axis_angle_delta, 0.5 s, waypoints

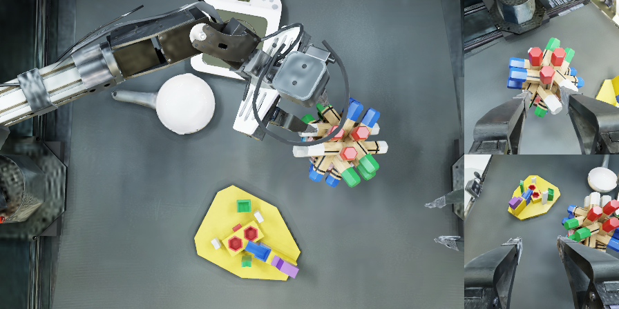R -40 -237 289, -13 77 -62, 98 18 1, 37. L 106 -89 241, -36 -71 -60, -89 45 1, 31. Camera 7 -5 863, 7 6 -100, 0 -100 -6

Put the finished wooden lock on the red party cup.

right position: 0.0 0.0 0.0; rotation: 0.64 -0.76 -0.13 0.1; gripper: 3.8
left position: 1.1 2.5 3.3; rotation: 0.39 -0.16 0.91 0.2; gripper: 3.2
